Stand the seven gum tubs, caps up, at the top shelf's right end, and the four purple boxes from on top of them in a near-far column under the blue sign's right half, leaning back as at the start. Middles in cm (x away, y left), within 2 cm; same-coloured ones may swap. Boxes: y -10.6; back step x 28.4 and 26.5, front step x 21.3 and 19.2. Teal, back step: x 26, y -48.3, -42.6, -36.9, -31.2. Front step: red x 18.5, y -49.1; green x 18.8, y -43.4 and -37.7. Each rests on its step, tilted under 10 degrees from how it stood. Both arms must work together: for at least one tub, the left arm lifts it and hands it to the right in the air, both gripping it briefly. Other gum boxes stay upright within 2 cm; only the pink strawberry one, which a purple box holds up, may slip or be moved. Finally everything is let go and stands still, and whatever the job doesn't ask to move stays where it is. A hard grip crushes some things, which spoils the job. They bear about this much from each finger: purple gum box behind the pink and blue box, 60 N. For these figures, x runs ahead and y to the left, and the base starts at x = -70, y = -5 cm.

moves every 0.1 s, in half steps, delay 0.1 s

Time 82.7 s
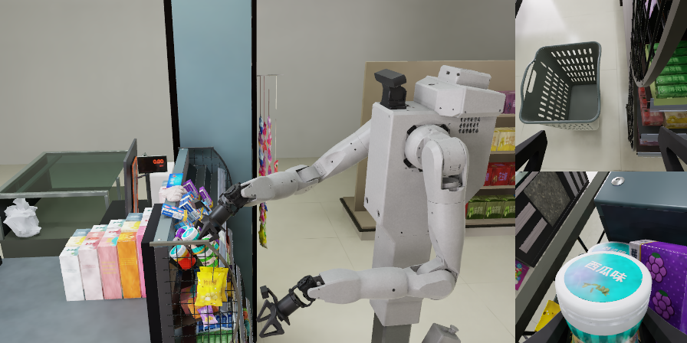C520 R447684584435555448454525585051e551676694 L500754563423562485492514599089e650720587 E500520

R578480552499500508490
R579484562501500508490
R568484573503502508490
R543488594509508509490
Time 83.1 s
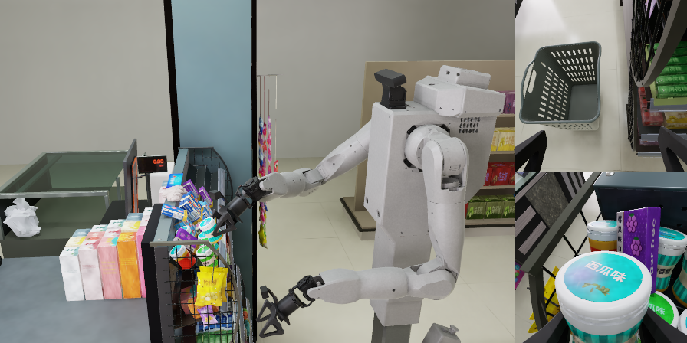C520 R461680595431552449453521586051e557684708 L500754563423562485492514599089e650720587 E500520

R523490610513512512490
R513496628515514512490
R511498642515516512490
R506502652515514510490
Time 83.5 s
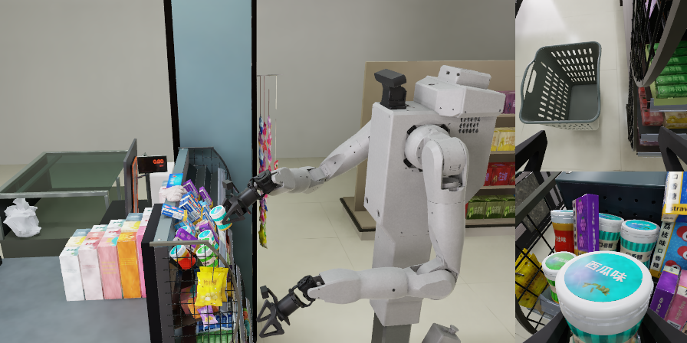C520 R466678616424550459459511590051e562687725 L500754563423562485492514599089e650720587 E500520

R505502648511510509490
R498498651507506507490
R492494656504504504490
R487494664500502500490e554466621
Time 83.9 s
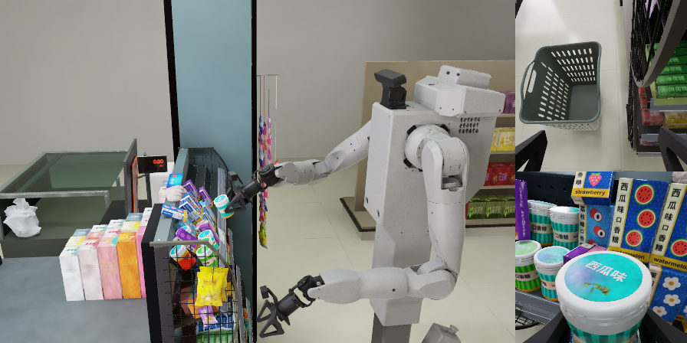C520 R467680644419549467464503593051e570686746 L500754563423562485492514599089e650720587 E500520

R484494669496500498490e560456624
R483498673496498498490e562444624
R485500673496498496490e564434622
R485498679496498496490e566426619
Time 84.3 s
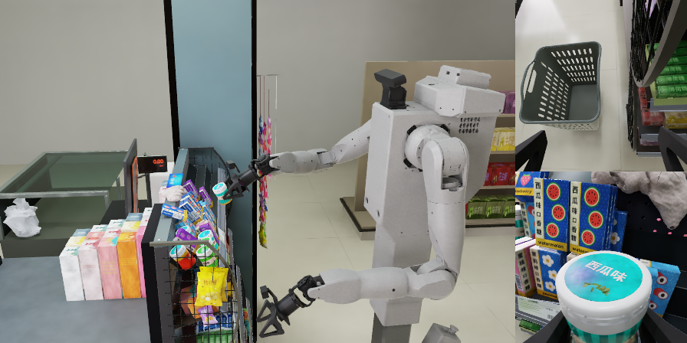C520 R464679671420549465463506593051e579679766 L500754563423562485492514599089e650720587 E500520

R479492691496498498490e567420613
R477492697496498498490e568416605
R476494701496500496490e567414595
R480498699496498496490e565416584
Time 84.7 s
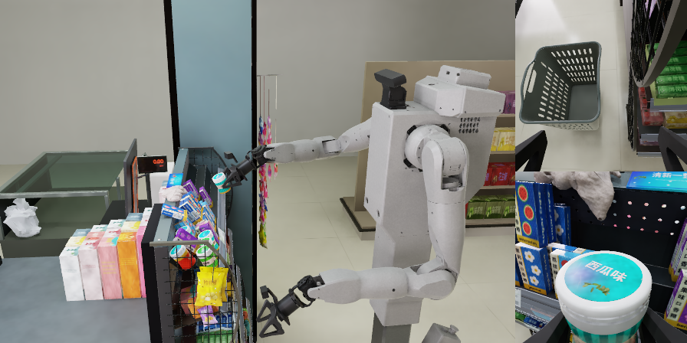C520 R461678698422549460460511591051e589667783 L500754563423562485492514599089e650720587 E500520

R481496695496498496490e558422569
R480496687498500496490e548430556
R481496673498502496490
R475498656498500498490
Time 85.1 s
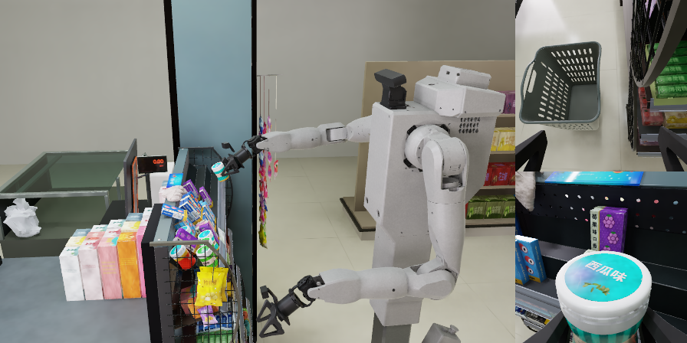C520 R457678729425550457458515590051e598655795 L500754563423562485492514599089e650720587 E500520

R468494649496500500490
R449496643
R436496635
R433492609e442524463
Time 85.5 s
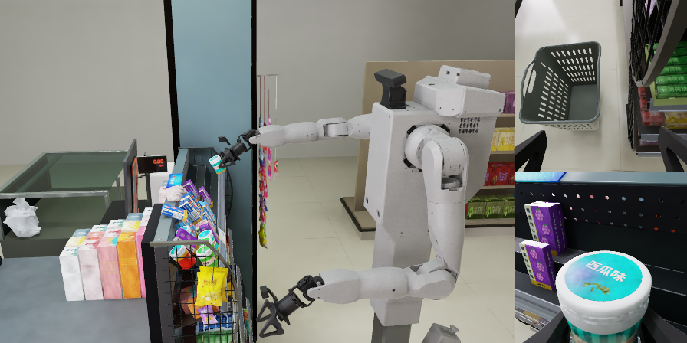C520 R452679759427551455458518589051e600649798 L500754563423562485492514599089e650720587 E500520

R436490579e434524458
R443504542
R447512522
R459512505
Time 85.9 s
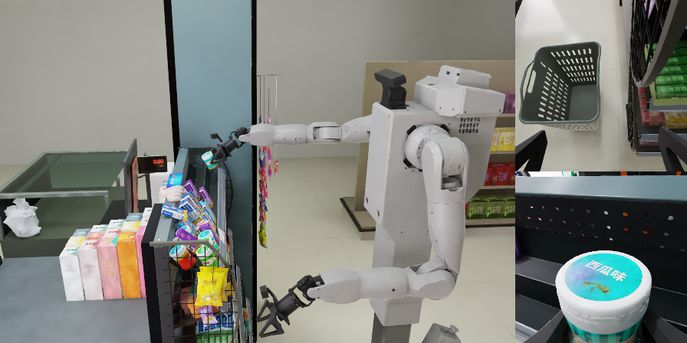C520 R441681779426551457459517590051e589654791 L500754563423562485492514599089e650720587 E500520

R469506492
R483500492
R491490493
R496490496
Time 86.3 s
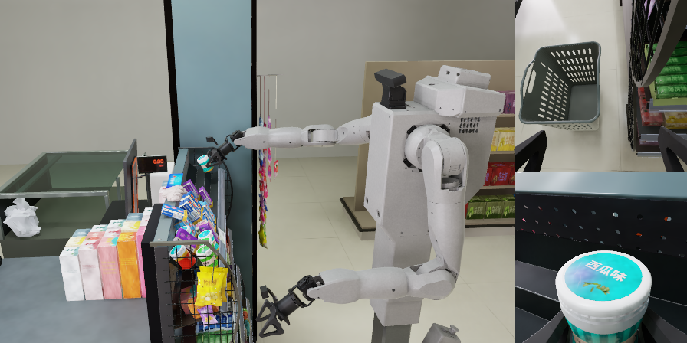C520 R435685780426551456459517590051e583656786 L500754563423562485492514599089e650720587 E500520

R498492498
R498492498
R498492498
R500494498
R500494498
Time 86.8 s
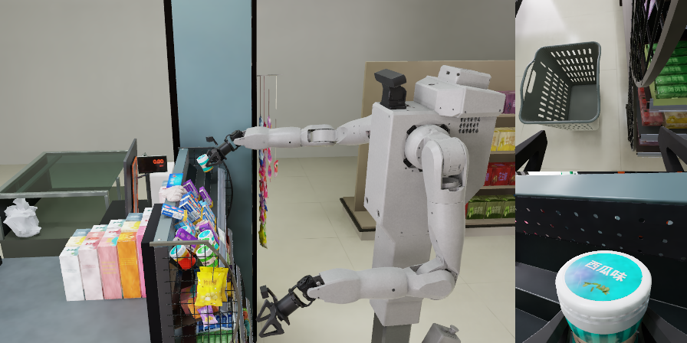C520 R435685779426550456459518589051e582656785 L500754563423562485492514599089e650720587 E500520

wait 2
R492504499498498500490
R486512498
R468526494498498498490
R457540485496496498490
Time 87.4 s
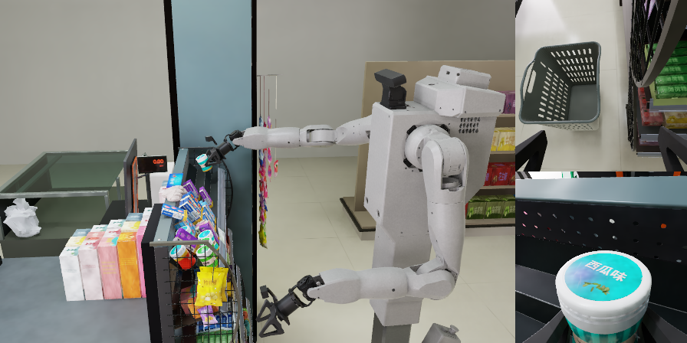C520 R433685781426550455458519589051e579656783 L500754563423562485492514599089e650720587 E500520

R454538481494496499490
R458528481
R471518491
R478510497
